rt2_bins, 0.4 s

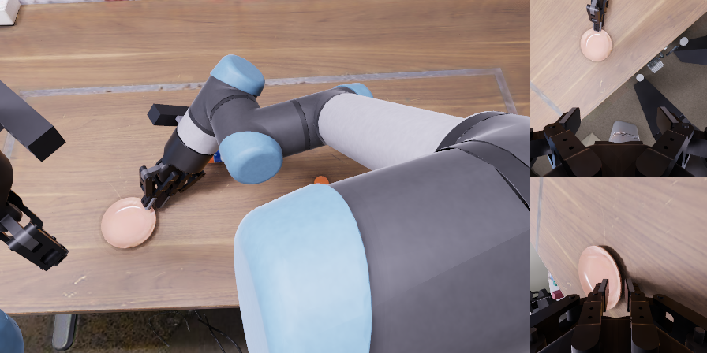R 484 191 35, -33 58 -74, 37 -64 -67, 20. L 328 251 313, 1 2 -100, -68 -74 -2, 85. Camera 155 5 752, 45 -2 -89, -5 -100 -1

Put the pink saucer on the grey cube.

0 127 130 127 128 128 128 194 128 128 128 128 128 128 0
